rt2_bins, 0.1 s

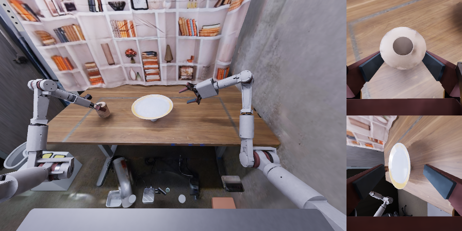R 696 -58 193, 36 75 -55, -5 -58 -82, 76. L 723 482 86, 54 -25 -80, -42 -91 0, 71. Base. Head 0 42. Camera 110 2 570, 75 0 -66, 0 -100 0

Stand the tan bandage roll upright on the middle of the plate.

0 128 128 128 128 128 128 1 129 115 143 128 127 128 159 128 128 128 128 128
